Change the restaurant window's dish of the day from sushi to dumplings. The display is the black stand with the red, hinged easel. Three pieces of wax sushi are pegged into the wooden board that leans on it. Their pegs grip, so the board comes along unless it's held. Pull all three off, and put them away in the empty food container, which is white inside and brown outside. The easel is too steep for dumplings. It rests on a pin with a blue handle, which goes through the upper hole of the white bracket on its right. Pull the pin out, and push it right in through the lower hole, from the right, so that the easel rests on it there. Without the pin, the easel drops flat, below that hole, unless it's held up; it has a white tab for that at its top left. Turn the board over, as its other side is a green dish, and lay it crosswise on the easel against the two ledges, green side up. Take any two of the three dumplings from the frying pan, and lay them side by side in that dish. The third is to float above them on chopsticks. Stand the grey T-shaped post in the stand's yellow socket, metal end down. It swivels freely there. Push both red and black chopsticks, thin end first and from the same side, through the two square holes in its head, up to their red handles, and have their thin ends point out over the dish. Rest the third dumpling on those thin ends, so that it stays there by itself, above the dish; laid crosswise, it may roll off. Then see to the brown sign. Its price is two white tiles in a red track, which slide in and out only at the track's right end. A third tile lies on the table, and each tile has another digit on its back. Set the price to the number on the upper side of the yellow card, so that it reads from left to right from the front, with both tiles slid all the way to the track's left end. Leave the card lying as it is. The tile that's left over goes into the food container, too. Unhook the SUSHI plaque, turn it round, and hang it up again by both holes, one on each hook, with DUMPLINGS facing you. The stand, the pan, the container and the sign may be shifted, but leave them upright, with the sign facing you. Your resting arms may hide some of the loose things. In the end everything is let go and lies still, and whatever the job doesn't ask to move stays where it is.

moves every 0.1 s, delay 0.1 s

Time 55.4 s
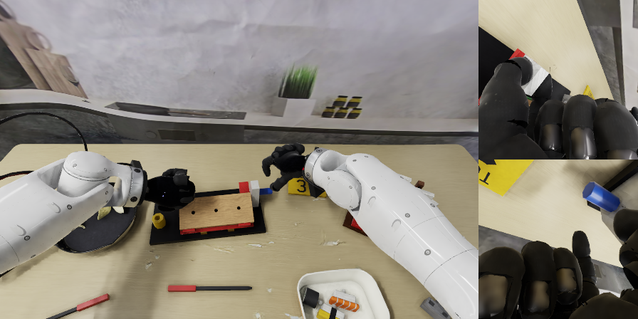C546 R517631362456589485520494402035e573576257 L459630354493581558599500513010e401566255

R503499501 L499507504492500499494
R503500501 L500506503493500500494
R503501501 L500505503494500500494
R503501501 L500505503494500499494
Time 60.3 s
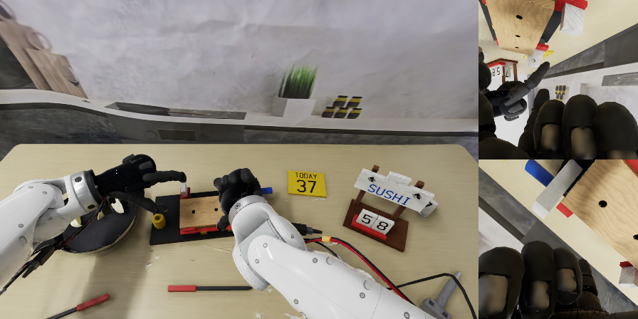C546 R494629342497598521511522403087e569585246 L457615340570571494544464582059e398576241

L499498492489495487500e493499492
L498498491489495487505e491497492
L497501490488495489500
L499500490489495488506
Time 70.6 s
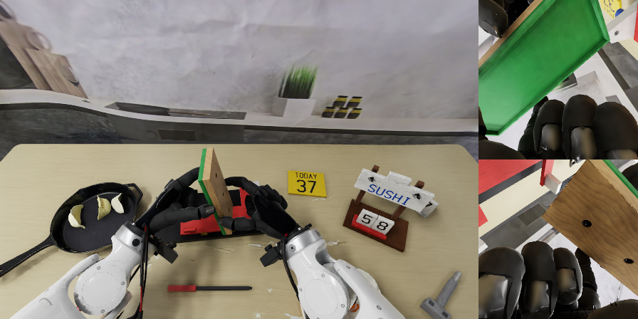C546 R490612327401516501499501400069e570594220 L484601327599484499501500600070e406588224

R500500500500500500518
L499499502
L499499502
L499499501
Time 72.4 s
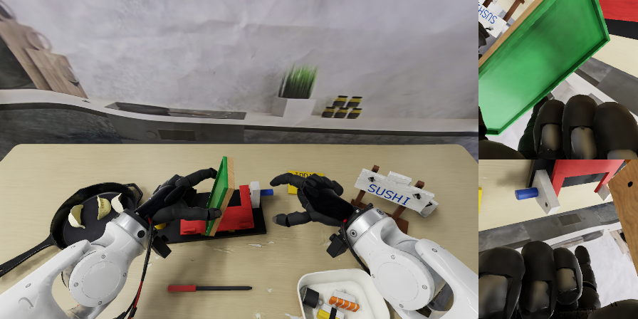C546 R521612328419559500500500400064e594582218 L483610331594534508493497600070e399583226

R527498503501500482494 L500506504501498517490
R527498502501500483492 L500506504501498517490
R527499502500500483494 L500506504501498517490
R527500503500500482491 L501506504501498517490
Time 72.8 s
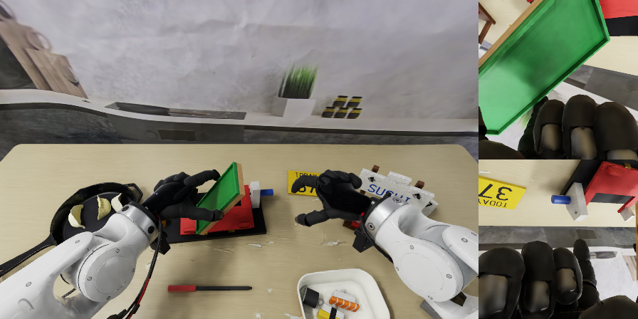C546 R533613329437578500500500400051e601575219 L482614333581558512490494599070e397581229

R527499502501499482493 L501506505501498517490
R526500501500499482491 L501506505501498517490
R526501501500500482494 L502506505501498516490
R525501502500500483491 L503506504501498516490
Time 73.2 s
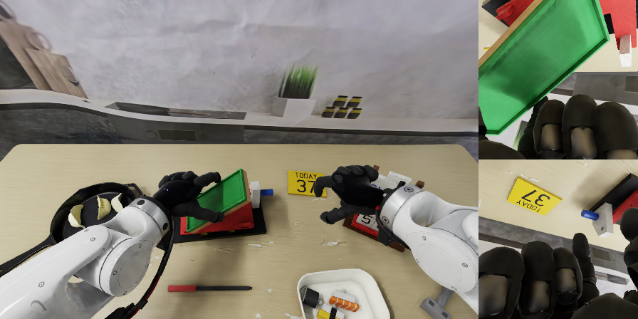C546 R544613330460592500501500400038e606569221 L481618335563576515488490599070e398579234

R525502501500499483493 L502507504501498517490
R515500501500499490500 L503506504501498517490
R504499500 L503506505501498517490
L502508505501498517490
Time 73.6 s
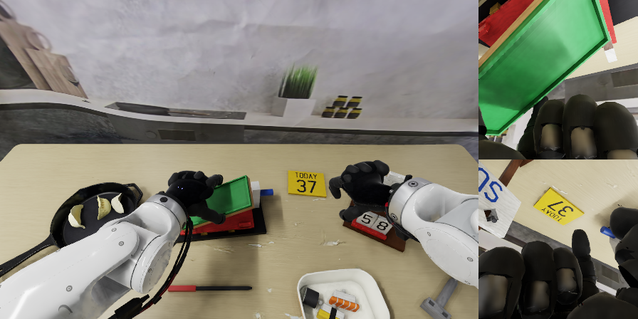C546 R550613330474596500501501400030e608566222 L480622337537591519487485598070e402578242

L501509506501498517490
L502509506501498517490
L502508506501498517490
L501511506501498517490
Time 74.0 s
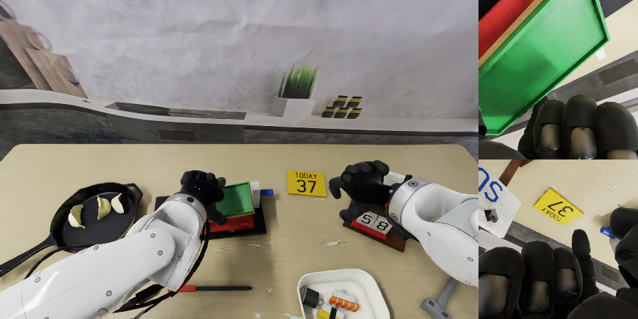C546 R550613330474596500501500400030e608566222 L480625339515597521487481597070e406577249

L501512506501498516490
L501508503500499510490
L502507503500500504490e509505500
L499508504e507507496
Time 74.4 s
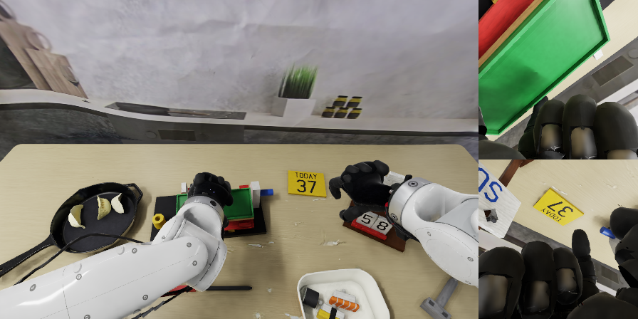C546 R550613330474596500501500400030e608566222 L480628341499597522489478597070e412576253

L499511501
L499509501500499501490
L500508501
L500509501499500501490
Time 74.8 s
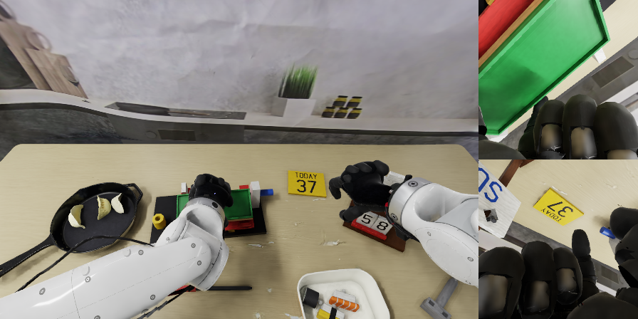C546 R550613330474596500501500400030e608566222 L480632342499597522489478597070e414578253

L500509501
L500505500
L500503499
L500502498
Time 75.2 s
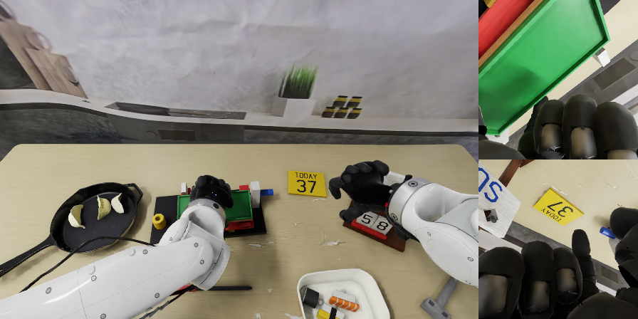C546 R550613330474596500501500400030e608566222 L480634342498598522489478597070e415578253

L500502499
L500502499
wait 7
L501503501501499501490
L502506502502498501490
L502507502
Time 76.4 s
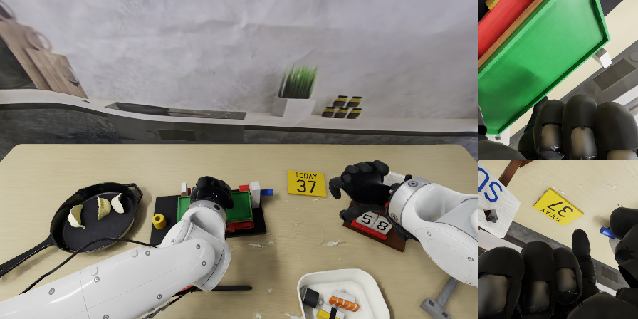C546 R550613330474596500501500400030e608566222 L480635343497597523488477597070e416579253

L501506500
L500505499
L500505497
L500504495
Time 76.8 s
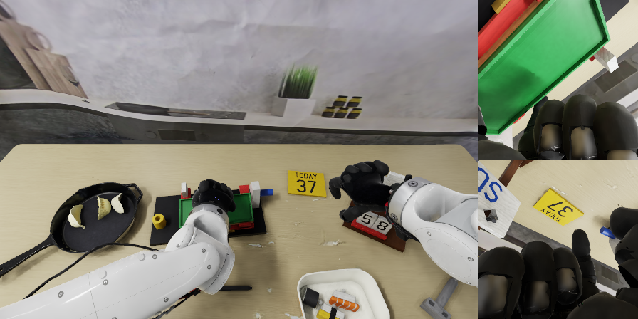C546 R550613330474596500501500400030e608566222 L480637342497597523487477596070e417580252

L500502496501500500522e501505494
L500502497500500500522e501505494
L500502497499500500517
hold
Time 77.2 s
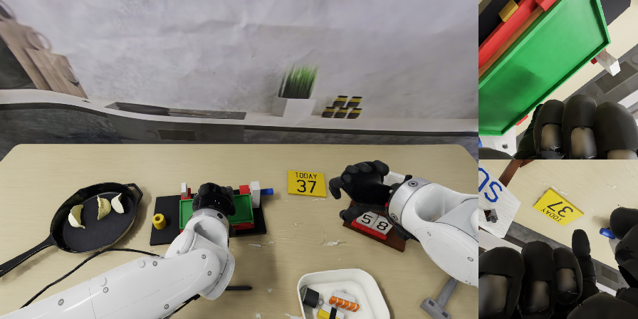C546 R550613330474596500501500400030e608566222 L480638341497597523488476596087e417581251

hold
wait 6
L498484497
L498468493
L486469497501505502494
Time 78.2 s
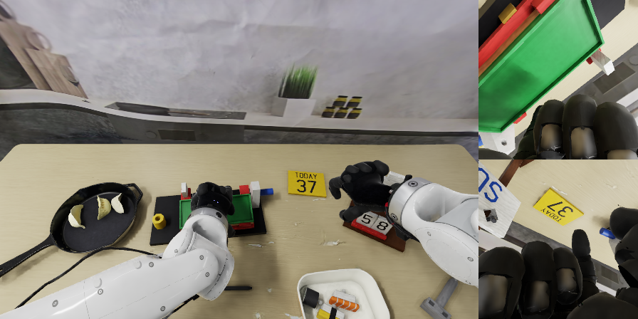C546 R550613330474596500501500400030e608566222 L479632339496597523487477596087e413579250

L473480500500509504494
L462487502500508505500
L464488503501508505494
L464492503500509505494
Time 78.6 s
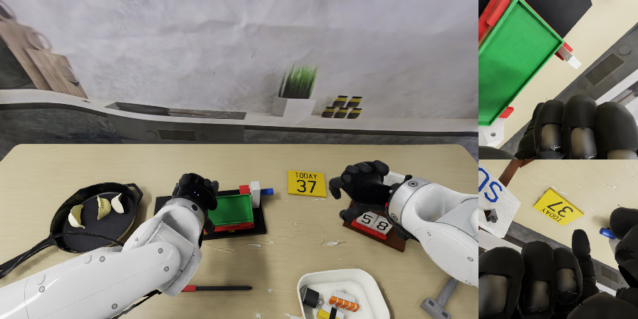C546 R550613330474596500501500400030e608566222 L468626339493597523502477597079e401573248

L462495503500509505500
L473495503500505504500
L473497502500506504493
L470498502500509504493
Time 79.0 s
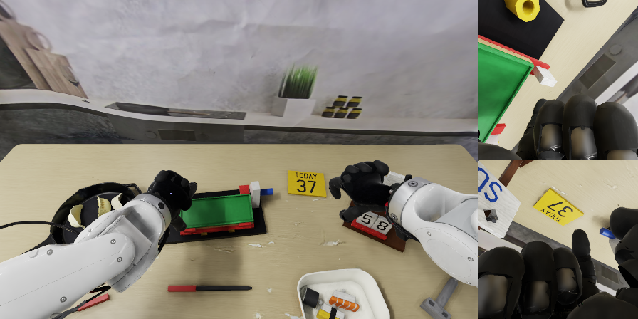C546 R550613330474596500501500400030e608566222 L456625339490597523515479597072e391567243

L459500504500508506500e479485485
L473499503500505504500
L472501502499505504494
L468503501499508505494
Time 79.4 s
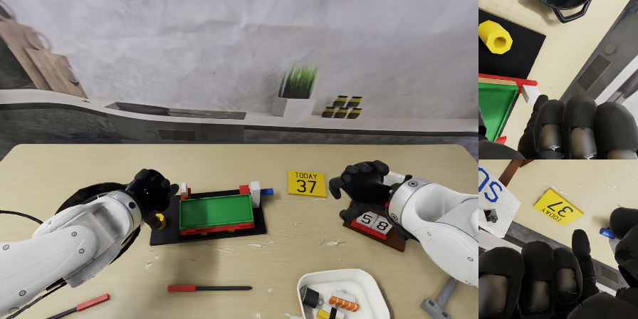C546 R550613330474596500501500400030e608566222 L445626339487596523528481594066e384562239

L458502503500508506500
L471501503500505504500
L472502503500505504493
L469503502500508505493
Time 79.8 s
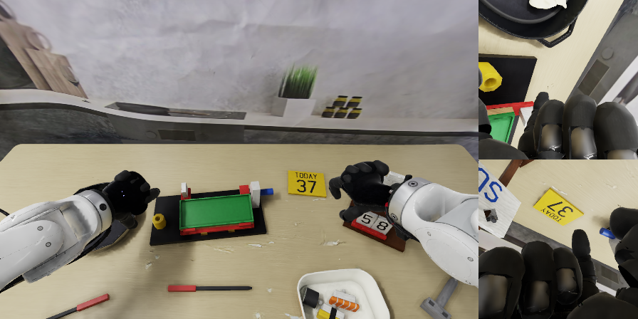C546 R550613330474596500501500400030e608566222 L433626340483595525539483591059e380556236

L458504502499508506500
L471502502499505504500
L471502503500505504494
L469504502500509505494
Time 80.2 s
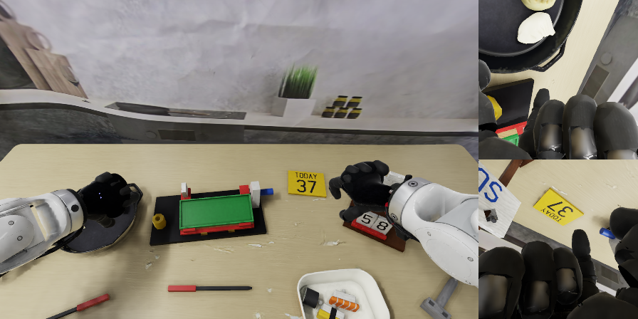C546 R550613330474596500501500400030e608566222 L421628340480594526550486586053e377552234

L459506502499508506500
L472504502499504504500
L472504503500505504494
L469506502500508504493
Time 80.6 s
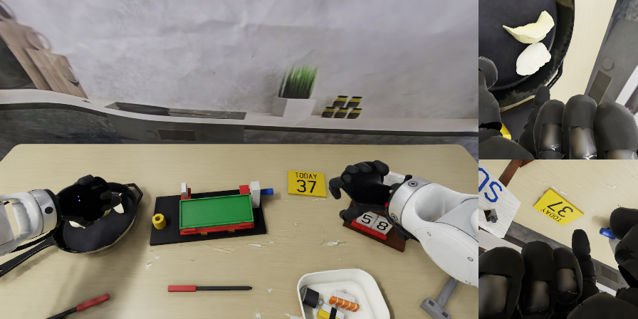C546 R550613330474596500501500400030e608566222 L407630340477593528561491579046e376550233

L461508502499507505500
L472505502499505504500
L478504503500504503494
L482504503500505503494
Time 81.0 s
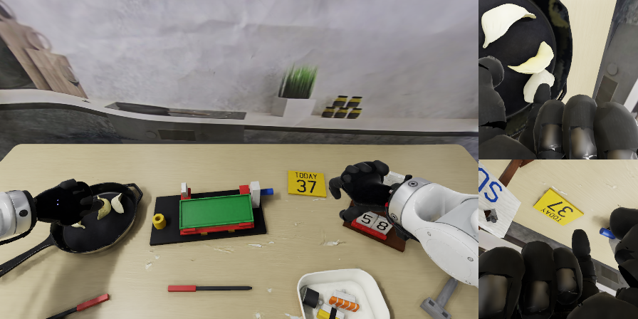C546 R550613330474596500501500400030e608566222 L397632341475592530568495573040e376549234

L481505502499503503500
L486503502500503502500
L489503501500503501500
L490502501500502501500
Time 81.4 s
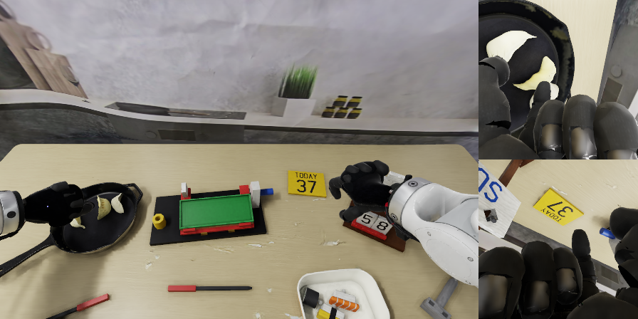C546 R550613330474596500501500400030e608566222 L391634341473591530571498570038e377550236

L492502502
L493501502500502501500
L493502502
L492501502500501501500
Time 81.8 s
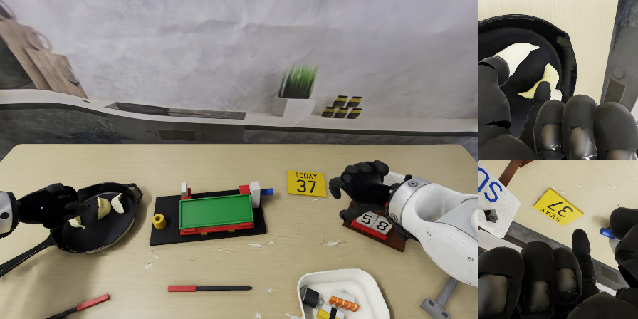C546 R550613330474596500501500400030e608566222 L387635341472591531573499568038e378550237

L496501501
hold
hold
hold
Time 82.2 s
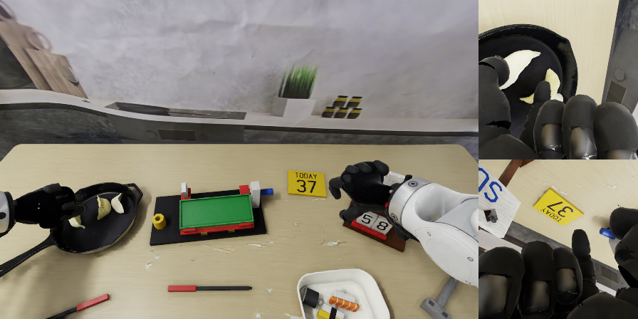C546 R550613330474596500501500400030e608566222 L386636342472591531574500568038e379552239

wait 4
L501511503500501501500
L502522506
L502524504
L500520501
L498518499
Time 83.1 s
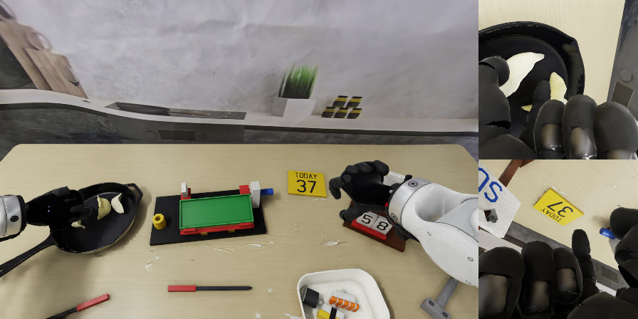C546 R550613330474596500501500400030e608566222 L387643344472590532574500567038e383555243

L498518499
L499512499500500500463
L499506498500500500463
L499502498499500500487
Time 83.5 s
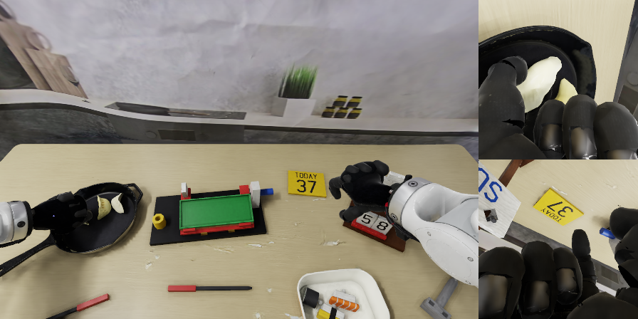C546 R550613330474596500501500400030e608566222 L386647344472590532574499567016e385557244

L499502498499500500488
L500502499499500500488
L500492499
L500483498
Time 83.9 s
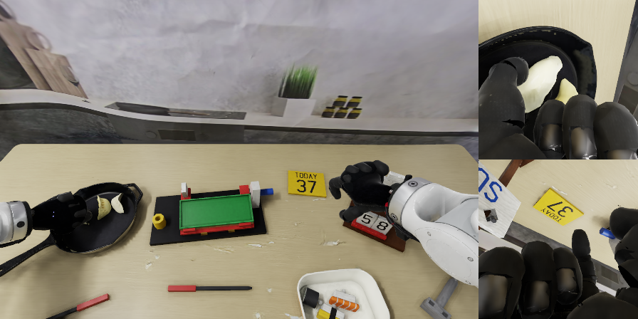C546 R550613330474596500501500400030e608566222 L387646343472591531574500567016e384556244

L499477500
L499475501
L500475502
L500475502
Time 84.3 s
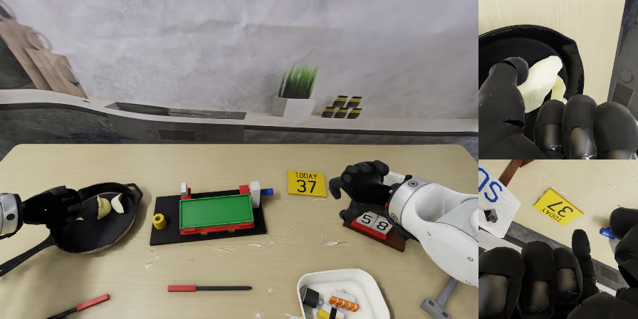C546 R550613330474596500501500400030e608566222 L386637343472591531574501567015e380552241

L501484501
L500493501
hold
hold
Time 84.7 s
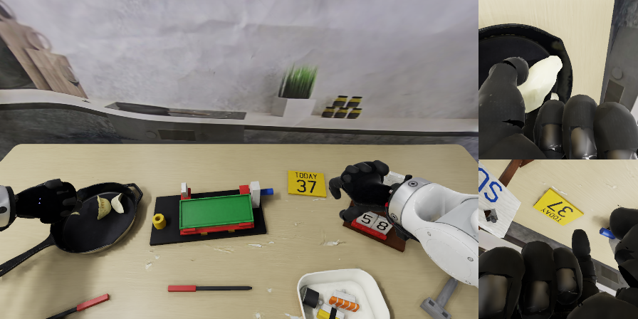C546 R550613330474596500501500400030e608566222 L386633343472591531574500567015e378550239

L515498500502497500490
L530496499503494499490
L540497496502495498490
L538498496502494499490
L538497497502494499490
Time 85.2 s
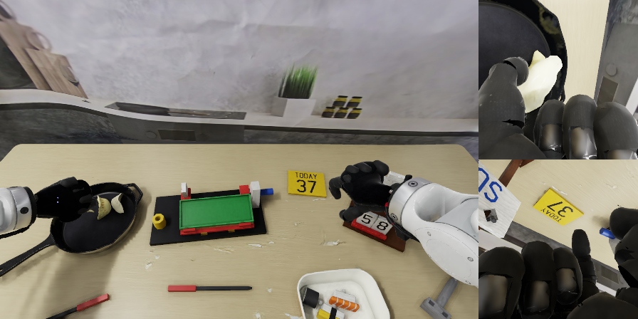C546 R550613330474596500501500400030e608566222 L400632343468589532566497575015e377550236

L539497496502495499490
L539496496502495499490
L540497496502495498490
L540497497502495498490
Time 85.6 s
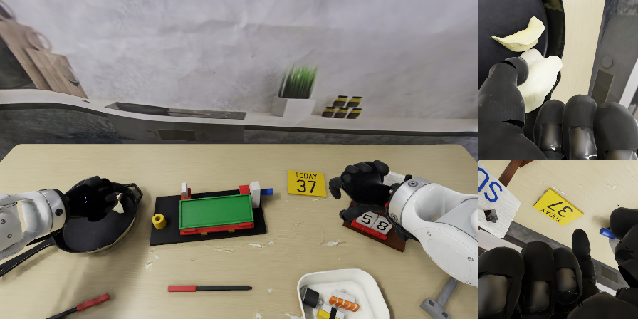C546 R550613330474596500501500400030e608566222 L413630343466589532560494580015e378552236

L539497497502494499490
L541497497503494499490
L541497497503495498490
L540498496502495498490
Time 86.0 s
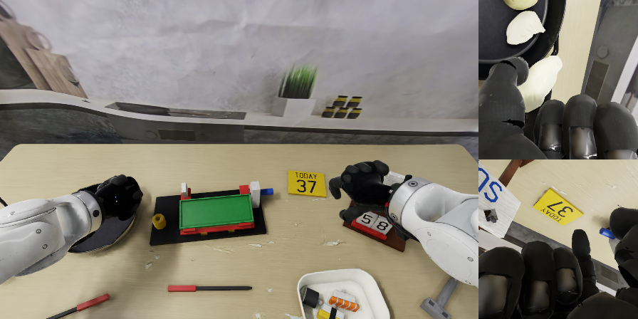C546 R550613330474596500501500400030e608566222 L427629343464588532551490585015e381557238

L539497497502494499490
L540497497502494499490
L540498496502495498490e520522508
L540498496502495498490e522523508
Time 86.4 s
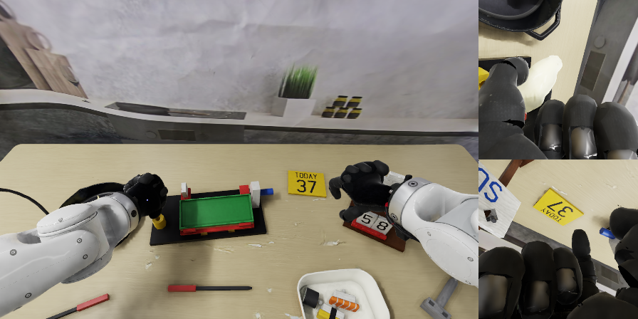C546 R550613330474596500501500400030e608566222 L444627342461586531542486590015e389564243

L539498496502494498490
L539497497502494499490
L540498497502494499490
L539498497502494499490
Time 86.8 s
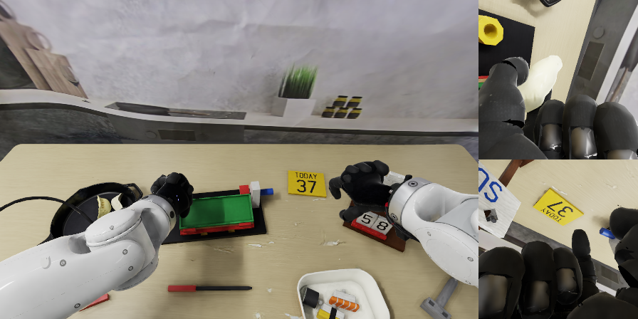C546 R550613330474596500501500400030e608566222 L457626341459586531534483593015e398571247

L536499498502494499490
L531500498502495499490
L526500498501496499490
L520500499501497499490
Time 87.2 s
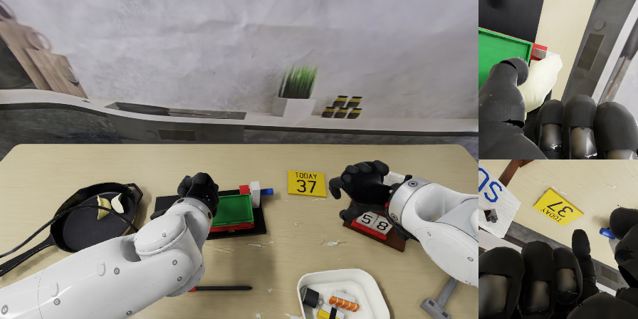C546 R550613330474596500501500400030e608566222 L469625341457585530526480594015e408576251

L516500500501498500490
L508505499
L503508500
L500509500
